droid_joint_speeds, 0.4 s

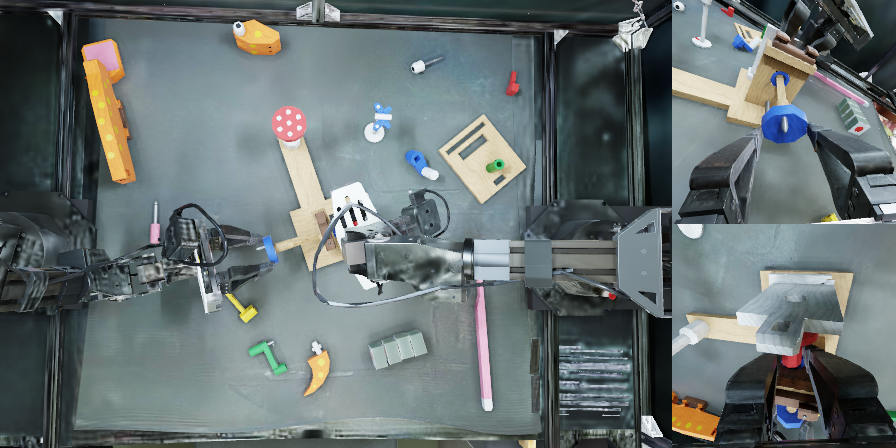R joints -1 12 13 -15 59 168, 48 -50 91, 23 9 -97, -91 -33 -25, 18. L joints -13 16 65 -26 -71 -25, 4 81 74, 21 -95 -23, -83 -29 47, 43. Camera 10 10 846, 5 -6 -100, 1 -100 6

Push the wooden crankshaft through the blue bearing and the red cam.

[0.00, 0.04, 0.03, -0.01, -0.07, 0.02, 1.00, 0.00, 0.00, 0.00, 0.00, 0.00, 0.00, 1.00]
